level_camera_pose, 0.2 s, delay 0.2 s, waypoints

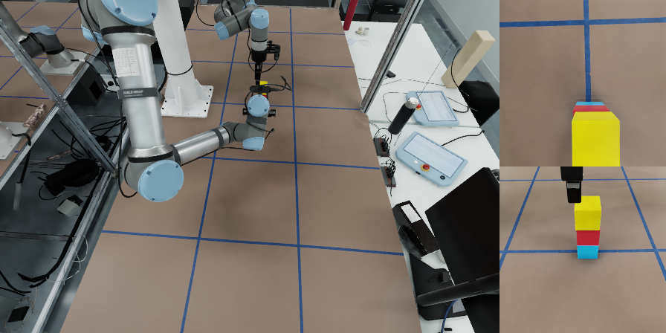R 41 845 878, 5 76 64, 100 0 -8, 87. L 39 832 1125, 0 100 0, -9 0 -100, 88. Camera 1012, -1 82 57, 100 1 0
R510711469505576564600500492087 L510708531500600500491500400088

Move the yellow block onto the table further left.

R510711469505577564600500492088 L509709531500600500491500400088
